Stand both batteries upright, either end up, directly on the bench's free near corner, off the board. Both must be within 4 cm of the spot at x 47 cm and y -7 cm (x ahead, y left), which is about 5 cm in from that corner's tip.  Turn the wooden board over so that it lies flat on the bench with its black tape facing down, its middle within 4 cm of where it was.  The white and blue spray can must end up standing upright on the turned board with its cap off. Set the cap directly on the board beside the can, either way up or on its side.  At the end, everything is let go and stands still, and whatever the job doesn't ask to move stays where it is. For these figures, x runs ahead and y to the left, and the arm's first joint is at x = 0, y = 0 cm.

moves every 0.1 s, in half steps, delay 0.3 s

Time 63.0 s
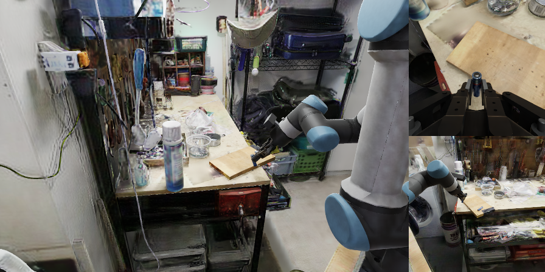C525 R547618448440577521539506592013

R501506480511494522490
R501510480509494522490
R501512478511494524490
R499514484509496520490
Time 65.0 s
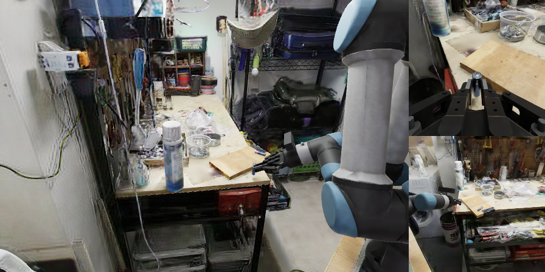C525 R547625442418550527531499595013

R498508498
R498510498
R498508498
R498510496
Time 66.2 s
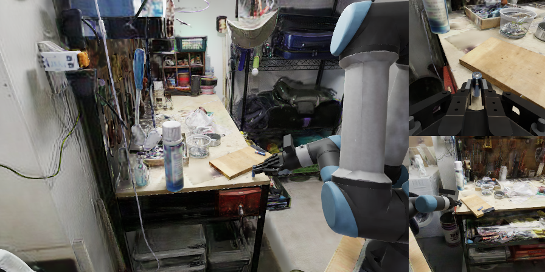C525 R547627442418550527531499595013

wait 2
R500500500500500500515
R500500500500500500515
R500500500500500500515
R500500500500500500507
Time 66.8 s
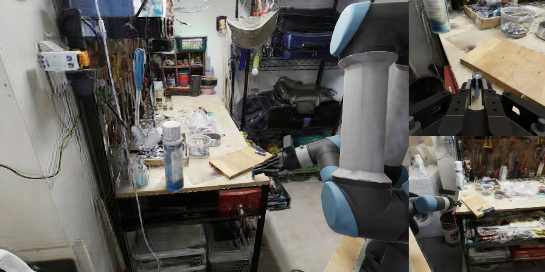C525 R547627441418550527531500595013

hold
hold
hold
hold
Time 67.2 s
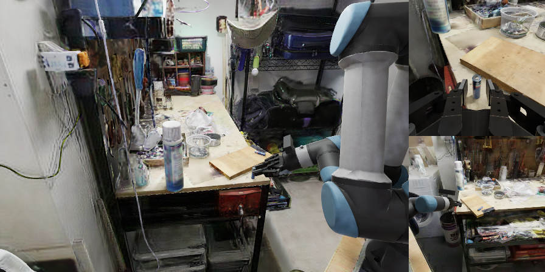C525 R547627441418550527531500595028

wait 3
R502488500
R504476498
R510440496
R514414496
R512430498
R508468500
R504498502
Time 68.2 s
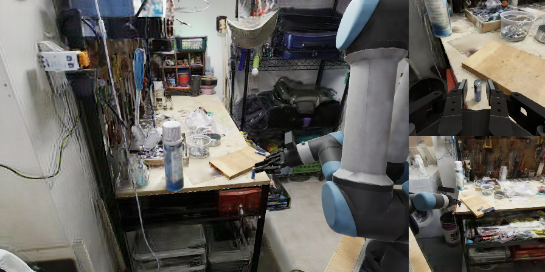C525 R548619440417550526531501595028

R502498504
hold
hold
hold
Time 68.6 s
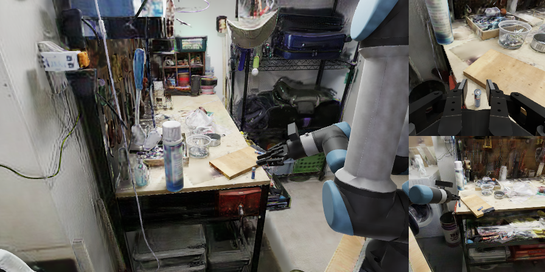C525 R549615440417550527531500595028

hold
R506502512494502488500
R507504524487504476500
R507504526487506474500
R505504524487506474500
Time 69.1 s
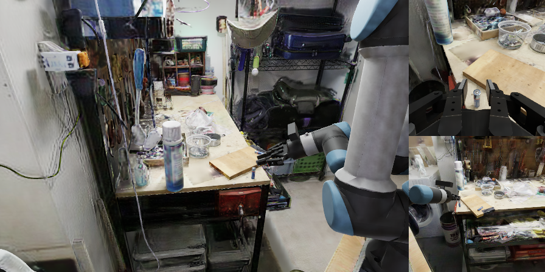C525 R549615441418551527531500595028

R507504526487504472500
R505502526487504474500
R505502526487504474500
R505504524485504471500
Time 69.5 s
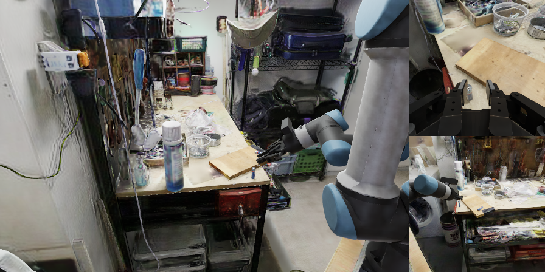C525 R550616446430567524535503594028

R505502524487504474500
R507504524487504474500
R507504526487504472500
R505504526487504474500
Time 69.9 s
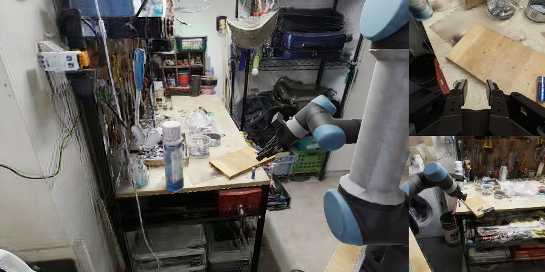C525 R552617451443580519538505592028

R505504524487504474500
R507506524485504473500
R505504524487504474500
R505506524487504474500
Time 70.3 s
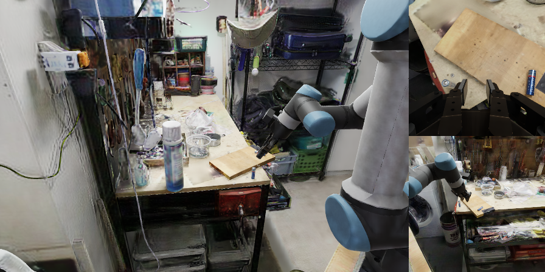C525 R553617455457589514541506591028

R505506526487504472500
R507506524487504474500
R507506524487504474500
R507506524485504471500
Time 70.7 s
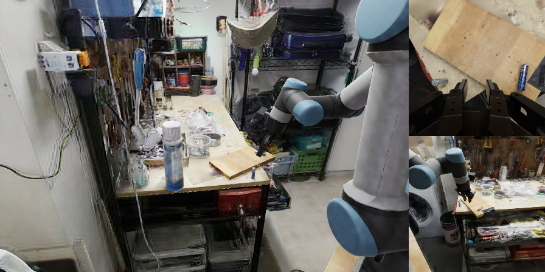C525 R554618460474596507544506589028

R505504524487504474500
R505504522487504474500
R507504524487504474500
R505506524485504471500
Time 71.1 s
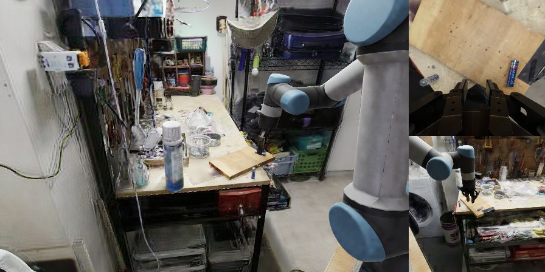C525 R556619465491600498548506588028

R505506522487504476500
R503506520489504478500
R505504520491504478500
R503504516491502480500
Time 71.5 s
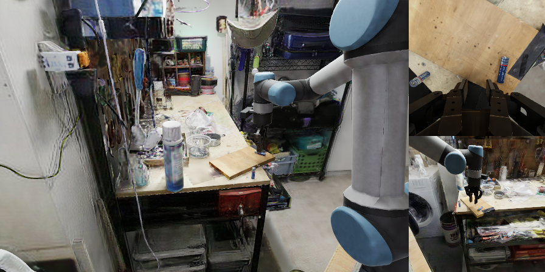C525 R557619469507599490551505586028

R504504514491502484500
R502504514490502486500
R504504512492502486500
R502504512494502486500
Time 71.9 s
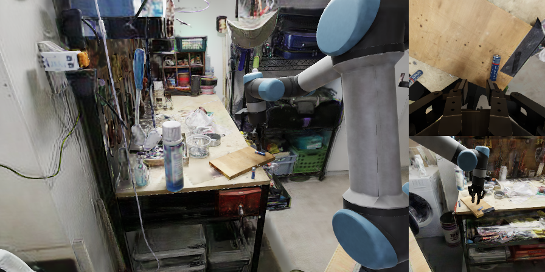C525 R558619472519597484553504585028

R502504510494502488500
R500504510494502488500
R502504506494500490500
R500504506496500492500
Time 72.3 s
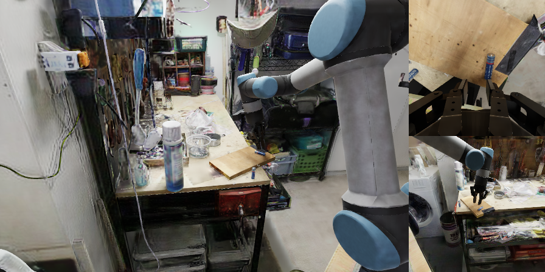C525 R559619474526594480555503584028

R500502506496502494500
R500502506496502492500
R500504506496500492500
R500504504496500492500
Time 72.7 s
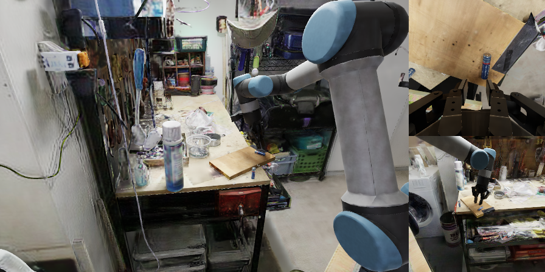C525 R559620476531592477555502583028

R500504504498500494500
R500502504498502494500
R500504506498500494500
R500504506496500494500
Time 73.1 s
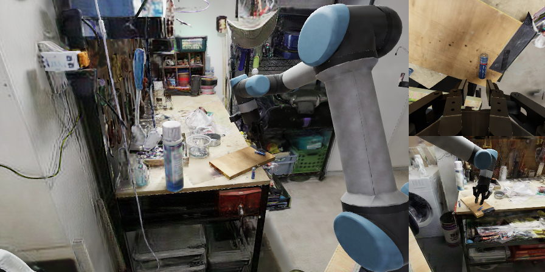C525 R560620477535590475556501583028

R500504504496500494500
R500504504496502494500
R500504504498502494500
R500504506498500494500
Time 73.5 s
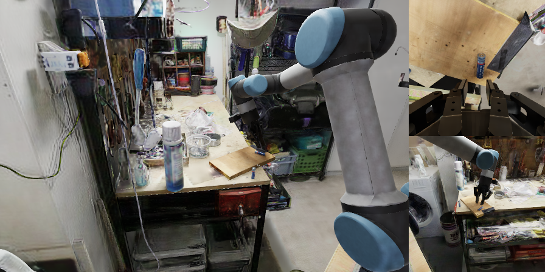C525 R560620478538589473557501582028

R500502504498500494500
R498502502
hold
R498504500
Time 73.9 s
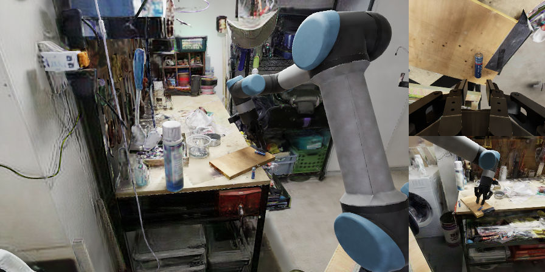C525 R561620479540587472557500582028

R498504500
hold
hold
hold
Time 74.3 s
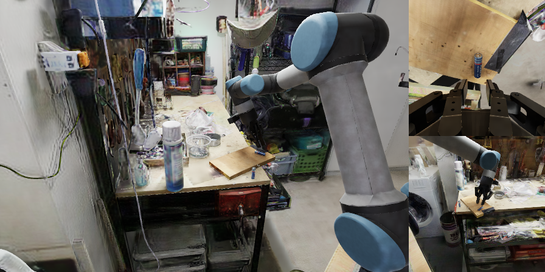C525 R560620479541587472557500582028

hold
R496506502
R494512506
R492516508
R492514508
R492512506
R492510504
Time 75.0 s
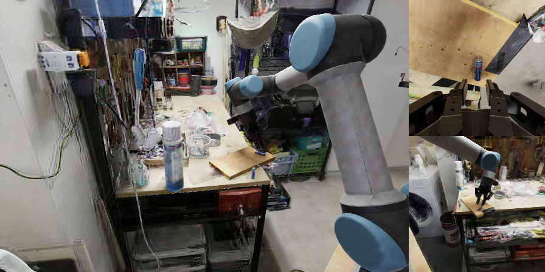C525 R559622479541587472557500582028

R492510504
R492510504
R494508504
R498506502
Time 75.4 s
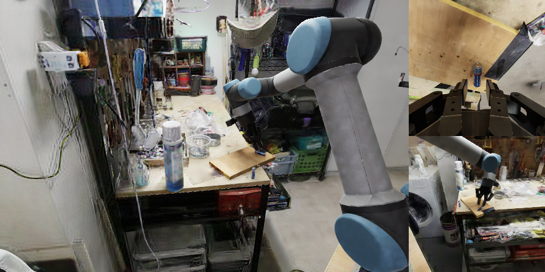C525 R558624480541586472557500582028

R498506500
R498508500
R500510500
R500510500
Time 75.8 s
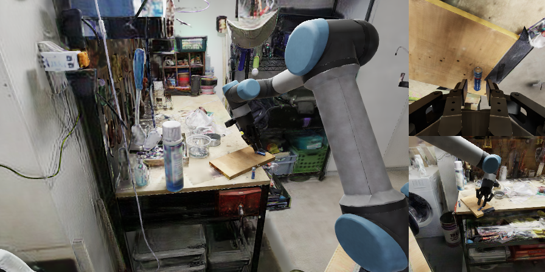C525 R558625481541587472557499582028

R500508498
R500508498
R500508498
R500508498
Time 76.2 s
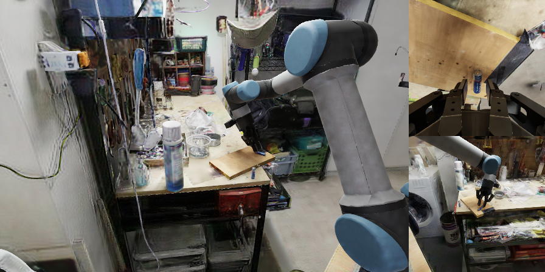C525 R557626481541587472557499582028

R500508498
R500508498
R500508498
R500508498
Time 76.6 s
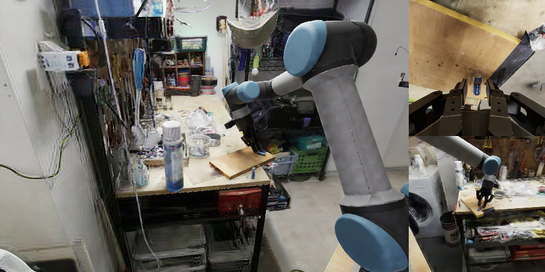C525 R557627481541587472557499582028

R502508496
R502508496
R500506498
R500502500
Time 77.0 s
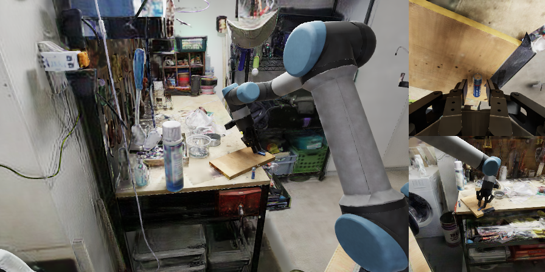C525 R557628481541587472557499582028

hold
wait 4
R500500500500500500472
R500500500500500500472
R502500500500500500474
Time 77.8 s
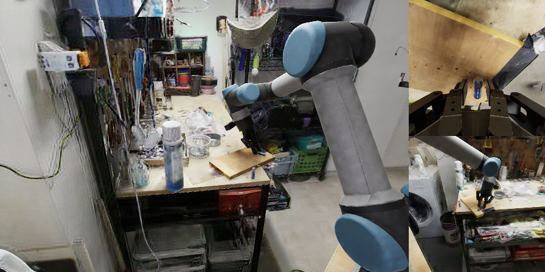C525 R557629481541587472557500582028

R500500500500500500488
R500500500500500500487
R500500500500500500487
hold
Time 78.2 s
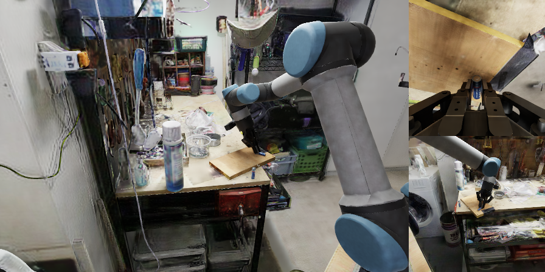C525 R557629481541587472557500582013

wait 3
R500488500
R500476500
R500454500
R500440502
R500454502
R500476502
R500494502
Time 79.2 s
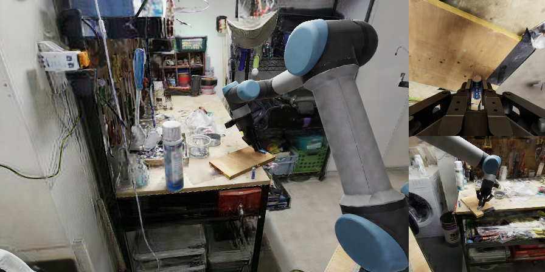C525 R558623480541586471557500582013

R500494502
R500494502
R500496502
hold
hold
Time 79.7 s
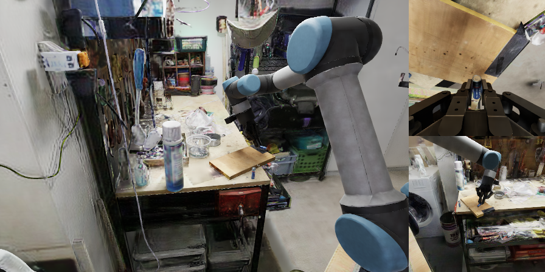C525 R558620480541586471557500582013

hold
R498500488504494514490
R499500478507490526490
R499500476507490528490
R499500476507492526490
R497500474507490530490
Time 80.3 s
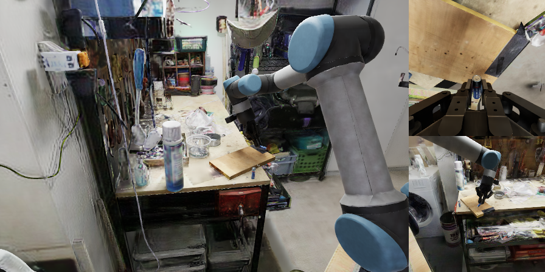C525 R557620479535590474555502584013

R497500474507490526490
R497500476507490526490
R497502472507490528490
R499502474507492526490
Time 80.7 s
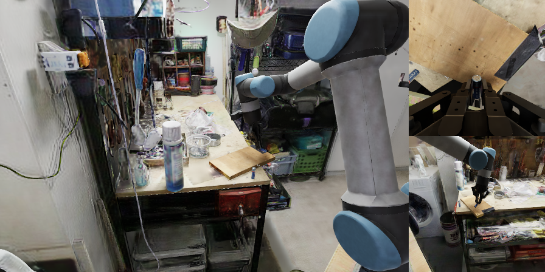C525 R557620475520596481549508587013

R499502474507492528490
R497502474507490530490
R499502474507490526490
R497500476507490526490
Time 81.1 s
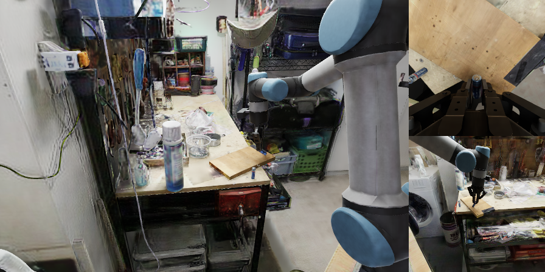C525 R557620471506599486543510590013

R497500472509490528490
R497502474507490528490
R497502474507492526490
R499502474507490528490
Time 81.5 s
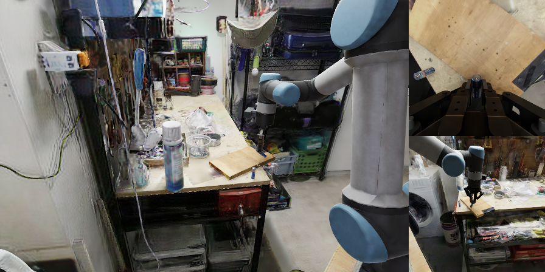C525 R556619466488599491534513593013

R499500474507492526490
R497500474507490528490
R497500472507490530490
R497502474507490526490
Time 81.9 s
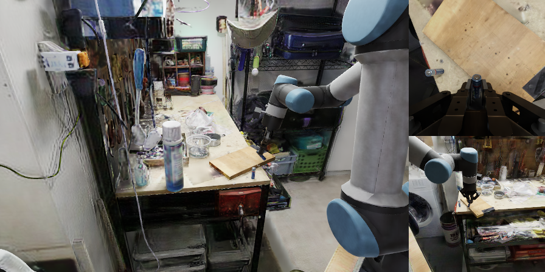C525 R556619461471596494526514596013

R497500474507492526490
R497500472507490528490
R499500474507492526490
R499500474507490526490
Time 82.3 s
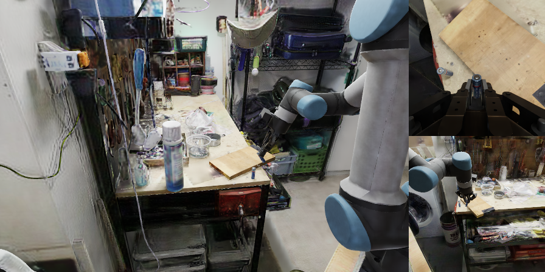C525 R555619457456590496519513597013

R497500472507490530490
R499500474507490528490
R497500474507492528490
R497500472507490528490
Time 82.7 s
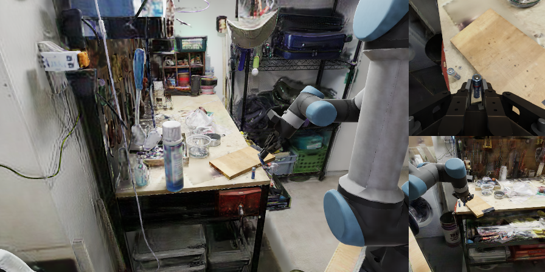C525 R555618452441580497510511599013

R497500472507490526490
R499502476507492524490
R499506476505492524490
R497508474505492528490
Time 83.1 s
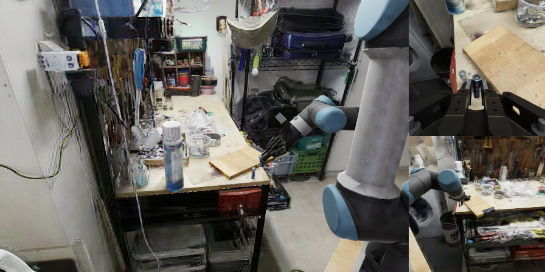C525 R554618448427569497502507600013

R497512480505492522490
R498518486503494518490
R498520490504494514490
R498520490502496514490
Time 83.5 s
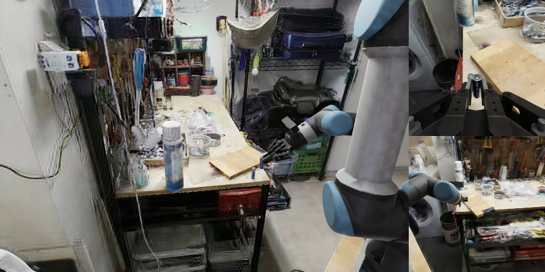C525 R554618444418557496497502600013

R498514492502498510490
R498514494
R498514496
R498516496
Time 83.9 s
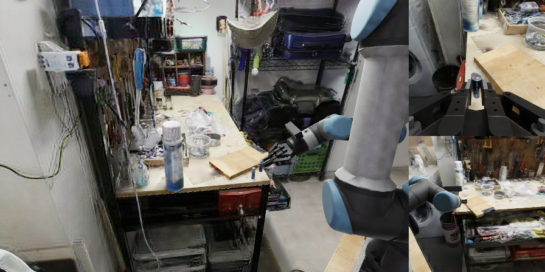C525 R554621443414550495494499600013

R498514496
R498512496
R498512496
R498512496
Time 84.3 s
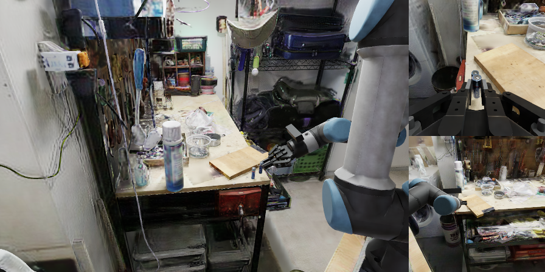C525 R554623443414550495494499600013

R498512496
R498510496
R498508496
R498508496
